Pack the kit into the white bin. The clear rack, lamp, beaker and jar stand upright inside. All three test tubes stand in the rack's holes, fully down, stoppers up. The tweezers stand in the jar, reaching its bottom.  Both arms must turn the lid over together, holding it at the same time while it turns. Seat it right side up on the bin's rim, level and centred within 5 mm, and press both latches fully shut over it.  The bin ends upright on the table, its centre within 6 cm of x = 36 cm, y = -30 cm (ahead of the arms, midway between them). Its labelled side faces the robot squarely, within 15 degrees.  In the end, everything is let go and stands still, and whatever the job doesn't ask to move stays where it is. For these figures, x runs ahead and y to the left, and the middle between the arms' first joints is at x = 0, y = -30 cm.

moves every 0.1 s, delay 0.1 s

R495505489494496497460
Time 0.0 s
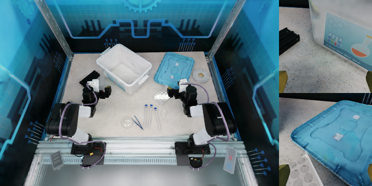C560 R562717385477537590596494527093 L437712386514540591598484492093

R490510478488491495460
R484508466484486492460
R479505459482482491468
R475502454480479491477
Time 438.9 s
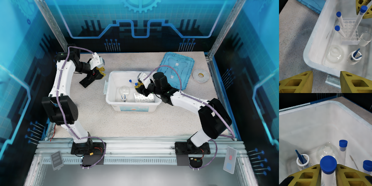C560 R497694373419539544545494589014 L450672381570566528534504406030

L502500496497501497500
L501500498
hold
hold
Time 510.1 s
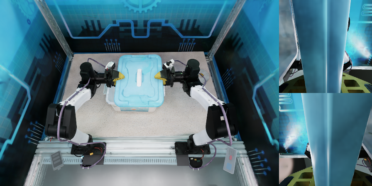C560 R522665365400501495500600505015 L476665371600504499504400506017

R501524511500507499500 L501514505
R501525511500507499500 L502515505
R501523510500507499500 L502514504
R501523510500507499500 L502514504
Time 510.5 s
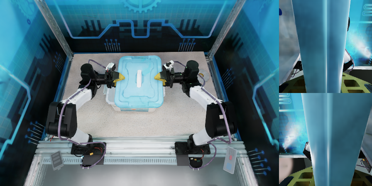C560 R522668366400501495500600505015 L476667371600504499504400505017

R501523510500507499500 L502514504
R501522510499507499500 L502513504
R501520510499507499500 L502510504
R501517509499507499500 L502508503
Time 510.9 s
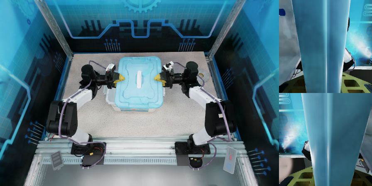C560 R522670366400501495500600506015 L476669371600504499504400505017

R501516509499507499500 L502507503
R501517509499507499500 L502507503
R501517509499507499500 L502508503
R501515509499507499500 L501506503
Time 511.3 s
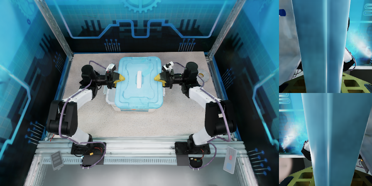C560 R522671366400501496500600506015 L476670372600504499504400504017

R501511509499506499500 L501503503
R501506509500506499500 L501499502
R501504508500505500500 L501498501
R500503507499505500500 L501498501
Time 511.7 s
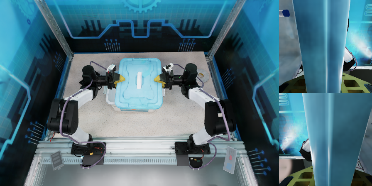C560 R522673366400501497501600506015 L476672372600504499504400505017

R500503507499504500500 L501498500
R500501506498503500500
R500500506498503500500
R500499504498503500500
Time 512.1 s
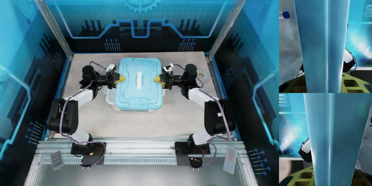C560 R522674367400501498501600507016 L476671373600504500504400504016

R500499504498503500500 L501498499
R500498504 L501499499
R500498504 L501499499
R500498503 L500498498
R500498502 L500499498
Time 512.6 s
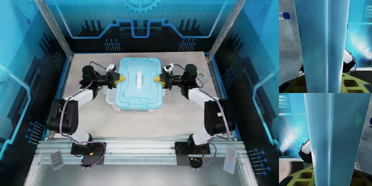C560 R522674367400501500501600506016 L476671373600504501504400504016

L500499498
L500498498
L500499498
L500499498
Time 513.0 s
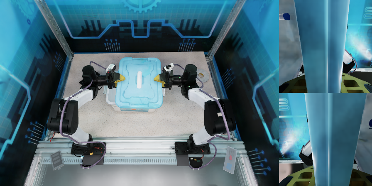C560 R522674368400501502501600505016 L476671373600504502504400505016

R500499498 L500499498
R500499498 L500499498
R500499497 L500499498
R500499497 L500499498
R500499497 L500499498501502500540
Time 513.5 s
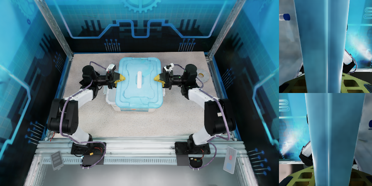C560 R522674368400501502501600505016 L476671373600504502504400505016

R500499498 L500499498501502500540
R500498495501497500500 L499499500501500500540
R500497492502495500500 L497499503500498500520
R500497492503494500500 L497499505500497500511
